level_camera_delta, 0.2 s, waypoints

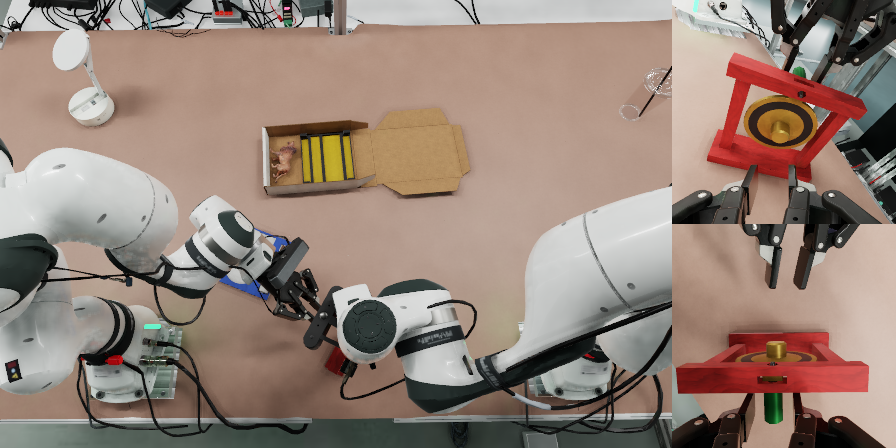R 40 884 52, -1 100 1, 48 0 88, 36. L -58 930 119, 65 50 -58, -43 -38 -82, 29. Camera 1037, -1 94 34, 100 1 0

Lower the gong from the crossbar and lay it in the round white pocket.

R500500500500500500501 L516495491501498493499
